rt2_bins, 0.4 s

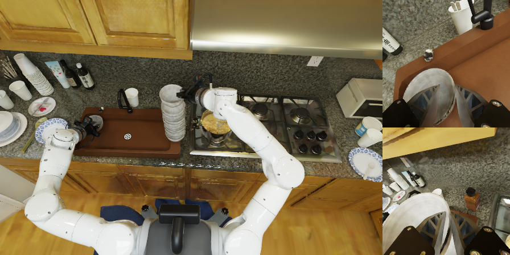R 587 12 426, 68 53 -51, 41 -85 -33, 3. L 623 520 99, 79 -11 -61, -36 -88 -31, 23. Camera -81 -24 1113, 56 -1 -83, 2 -100 2

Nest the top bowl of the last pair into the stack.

0 129 128 117 128 128 128 255 130 127 122 128 128 128 176
